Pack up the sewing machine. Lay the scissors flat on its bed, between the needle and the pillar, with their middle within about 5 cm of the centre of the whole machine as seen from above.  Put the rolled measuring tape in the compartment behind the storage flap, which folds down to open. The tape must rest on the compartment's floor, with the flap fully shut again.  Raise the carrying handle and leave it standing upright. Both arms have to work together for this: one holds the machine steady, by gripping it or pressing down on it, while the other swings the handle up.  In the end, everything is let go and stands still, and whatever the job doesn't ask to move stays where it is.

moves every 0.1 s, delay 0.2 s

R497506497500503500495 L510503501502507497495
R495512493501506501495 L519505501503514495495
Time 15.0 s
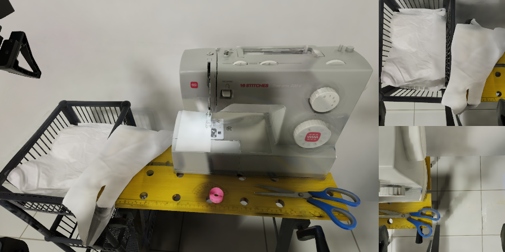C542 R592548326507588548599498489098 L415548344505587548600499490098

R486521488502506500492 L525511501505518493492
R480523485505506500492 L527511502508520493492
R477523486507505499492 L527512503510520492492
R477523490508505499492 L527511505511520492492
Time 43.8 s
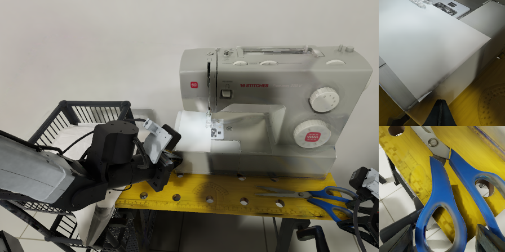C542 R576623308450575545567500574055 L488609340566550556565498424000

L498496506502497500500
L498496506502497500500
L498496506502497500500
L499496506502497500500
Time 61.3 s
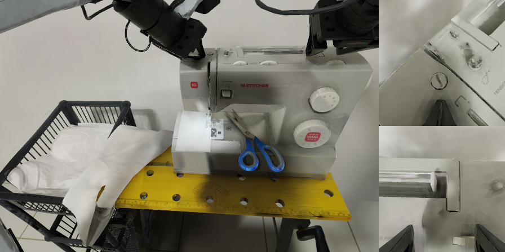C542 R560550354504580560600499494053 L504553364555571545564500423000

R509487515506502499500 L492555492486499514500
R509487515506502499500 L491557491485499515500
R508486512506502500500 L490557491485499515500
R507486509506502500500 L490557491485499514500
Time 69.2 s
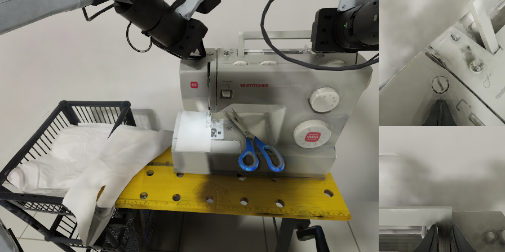C542 R563547364507547588600500491013 L504553365555570546564500423000

R502482493505502499500 L490557490484500515500
R502485493504502499500 L490557490484500515500
R502486493504502499500 L490557490484499515500
R502486493504502499500 L490557490484499515500
R502486493504502499500 L490557490484499515500
R502486493504502499500 L490557490484499515500
R502486493504502499500 L490557490484500515500
R502486493504502499500 L490557490484500515500
R502486494504501500500 L490557490484499515500
R502486494503501500500 L490557490484499515500
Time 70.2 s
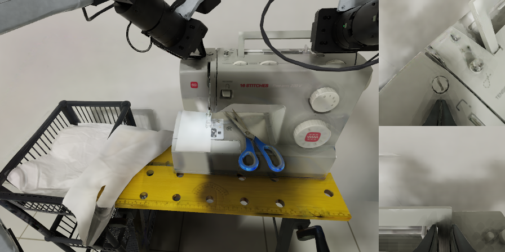C542 R563547363508547588600500491013 L504553365555570546564500423000

R502487494503501500500 L490557490484499515500
R501492495501501500514 L490557490484500515500
R500497495498501500510 L490557490484499515500
R499499497498500501505 L490557490484499515500
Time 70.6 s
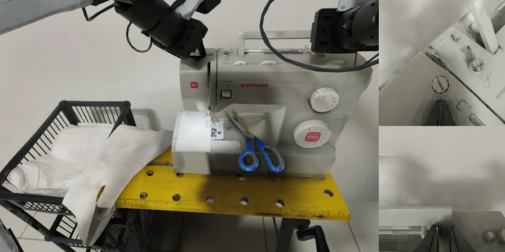C542 R563548363509547588600499490015 L504553365555570546564500423000

R496495502500500502500 L490557490484499515500
R495490506503500502500 L490557490484500515500
R496489509504500502500 L490557490484500515500
R496488512506500503500 L490557490484499515500
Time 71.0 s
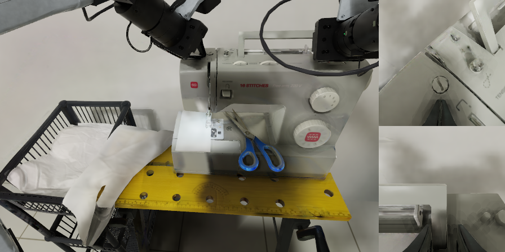C542 R564551360510554584599496490024 L504553365555570546564500423000

R497488515507500503500 L490557490484499515500
R497489518507500503500 L490557490484499515500
R497489518507500503500 L490557490484499515500
R496489516506499503500 L490557490484500515500
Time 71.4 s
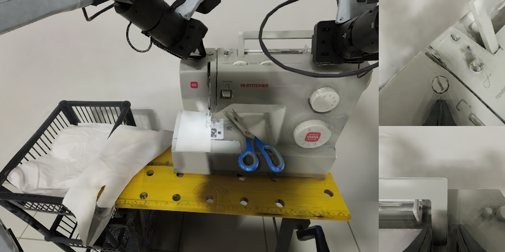C542 R564553360511555583599496490024 L504553365555570546564500423000

R496489513506499503500 L490557490484500515500
R496489512505499503500 L490557490484499515500
R496489512505499503500 L490557490484499515500
R496489512505499503500 L490557490484499515500
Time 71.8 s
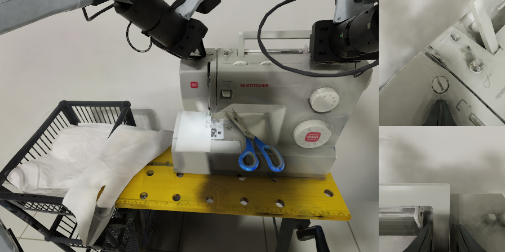C542 R564553361511554583599496490023 L504553365555570546564500423000

R496489511505499503500 L490557490484499515500
R497490507505499503500 L490557490484500515500
R499490504504500502500 L490557490484500515500
R500490503504500502500 L490557490484499515500
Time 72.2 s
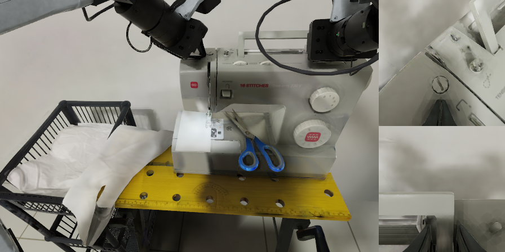C542 R563553363510554584599496490023 L504553365555570546564500423000

R500491502503501501500 L490557490484499515500
R500492502503501501500 L490557490484499515500
R500494501 L490557490484499515500
R500497500 L490557490484499515500
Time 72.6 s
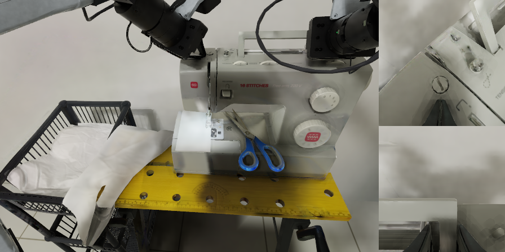C542 R562551364509552585600499491023 L504553365555570546564500423000

L490557490484499515500
L490557490484500515500
R501499499500500499495 L490557490484500515500
R501499499500500499495 L490557490484500515500
R501499499500500499495 L490557490484499515500
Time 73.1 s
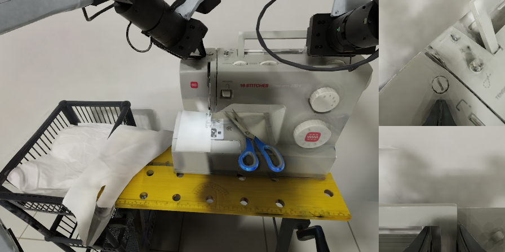C542 R562551364509551586600499490022 L504553365555570546564500423000

R501500499500500499495 L490557490484499515500
R501500499500500499495 L490557490484499515500
R500499499500500500495 L490557490484500515500
R499500499500499500495 L490557490484500515500
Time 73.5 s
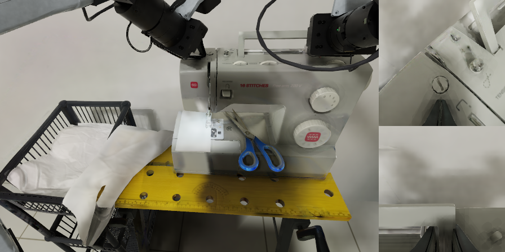C542 R563550364509551586599499490016 L504553365555570546564500423000

R498500499500499500495 L490557490484499515500
R498500499500499500495 L490557490484499515500
R498500499500499501495 L490557490484499515500
R499500499500499501507 L490557490484499515500
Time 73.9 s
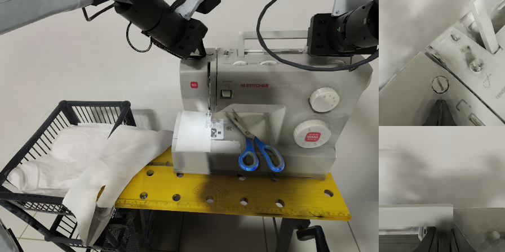C542 R563550364510551586599499489013 L504553365555570546564500423000

L490557490484500515500
R499495496504499500500 L490557490484500515500
R498490493508499499500 L490557490484499515500
R499486490512500499500 L490557490484499515500
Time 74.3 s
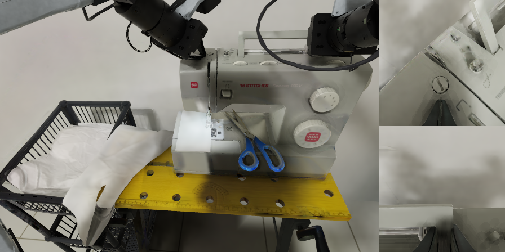C542 R563550364510551586599499489013 L504553365555570546564500423000

R499482488514500499500 L490557490484499515500
R499483485515500498500 L490557490484500515500
R499484483515500498500 L490557490484500515500
R498485480516500498500 L490557490484499515500
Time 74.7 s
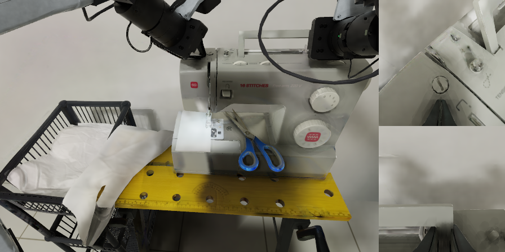C542 R563550364509544589599499490013 L504553365555570546564500423000

R498486478515500498500 L490557490484499515500
R499487483512501498500 L490557490484499515500
R499490487510501498500 L490557490484500515500
R499493489509501499500 L490557490484500515500
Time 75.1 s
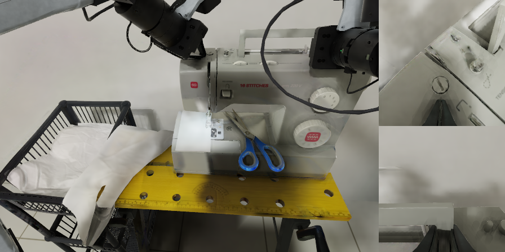C542 R563549361509532594600500490013 L504553365555570546564500423000

R499496488509500499500 L490557490484500515500
R499498487508500499500 L490557490484499515500
R499499488506500499500 L490557490484499515500
R499499488504501499500 L490557490484499515500
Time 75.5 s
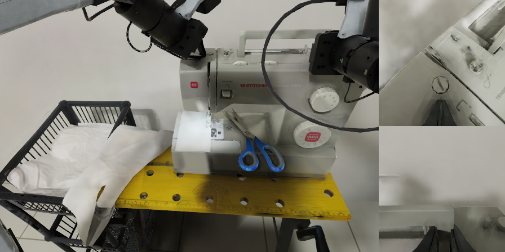C542 R563549360510524597599500490013 L504553365555570546564500423000

R499499488 L490557490484500515500
R499499489 L490557490484500515500
R499499489 L490557490484500515500
R499499489 L490557490484499515500
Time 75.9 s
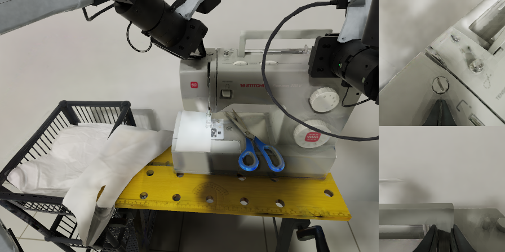C542 R563549359510519598599500490013 L504553365555570546564500423000

R499499489 L490557490484499515500
R499499489 L490557490484499515500
R499499489 L490557490484500515500
R499501487500500499514 L492542491487500511500
R498504485500500500506 L494527492491500508500
R498504479 L495512492493500506500
R499509479497501499500 L496499492495501504500
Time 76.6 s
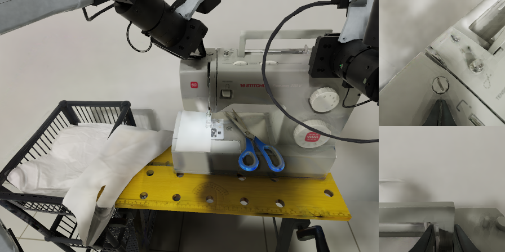C542 R562548358509517598600500491020 L504553365555570546564500423000

R500512479495502498500 L496489493497501502500
R501510478495503498500 L493484491
R502511480494503498500 L491483490
R502513482494503498500 L488485488
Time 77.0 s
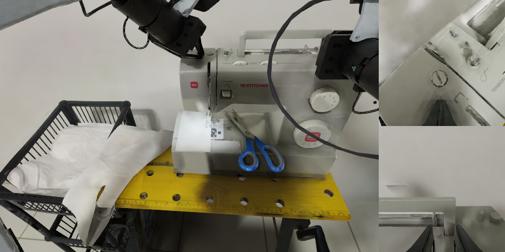C542 R561544352507514599600501493020 L503552363554572545564500423000

R503515485493503498500 L488482487
R503515488494503499500 L488478488
R503516491494503499500 L489477489
R502514492494503499500 L490478490
